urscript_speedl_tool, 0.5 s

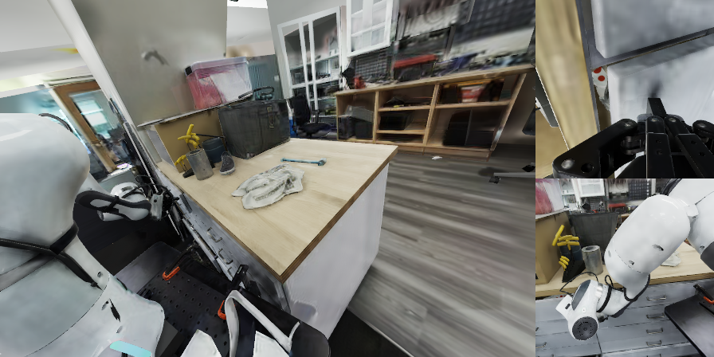R -655 458 834, 36 45 82, -38 87 -31, 0. Camera 379, -11 47 88, 98 22 0

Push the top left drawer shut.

speedl(in_tool([0.018, -0.025, 0.044, 0.03, 0.01, -0.01]), a=5)
rq_move(255)
